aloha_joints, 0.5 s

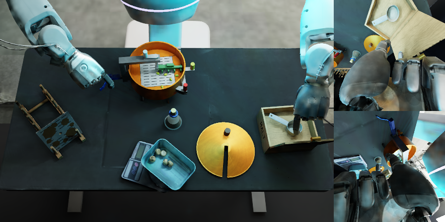R joints 118 -71 -34 110 -94 16 15, 393 -189 206, -12 22 -97, -86 -50 0, 35, tips -49 -75 199, -46 -121 201, -24 -78 97, -3 -79 92, 16 -86 82. L joints 110 -61 -25 70 -108 17 16, 561 424 223, 5 18 -98, 100 -9 3, 44, tips -49 72 196, -47 125 196, -24 80 99, -4 81 93, 15 86 83. Camera 988 7 1223, -43 1 -91, 2 100 0
[1.918, -1.073, -0.443, 1.218, -1.885, 0.301, 0.285, 0.46, -0.049, 0.072, 0.196, -0.047, 0.125, 0.196, -0.024, 0.080, 0.099, -0.004, 0.081, 0.093, 0.015, 0.086, 0.083, 2.060, -1.244, -0.588, 1.913, -1.636, 0.275, 0.265, 0.37, -0.049, -0.075, 0.199, -0.046, -0.121, 0.201, -0.024, -0.078, 0.097, -0.003, -0.079, 0.092, 0.016, -0.086, 0.082]

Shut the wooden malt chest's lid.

[1.832, -0.830, -0.407, 0.918, -1.775, 0.370, 0.200, 0.51, -0.049, 0.071, 0.196, -0.048, 0.127, 0.197, -0.024, 0.080, 0.099, -0.004, 0.081, 0.093, 0.015, 0.086, 0.083, 2.060, -1.244, -0.588, 1.913, -1.636, 0.275, 0.265, 0.38, -0.049, -0.075, 0.199, -0.046, -0.121, 0.201, -0.024, -0.078, 0.097, -0.003, -0.079, 0.092, 0.016, -0.086, 0.082]
